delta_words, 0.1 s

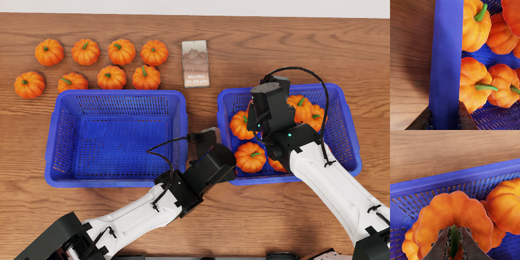R 187 759 341, 10 74 66, 99 -3 -12, 5. L 85 804 223, 46 72 53, 82 -57 6, 17. Camera 896, 1 94 35, 100 -1 0

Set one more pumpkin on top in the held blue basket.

R down 1 near 1 tipaway 0 close 5 L down 2 near 2 tipnear 1 tipleft 1 close 17
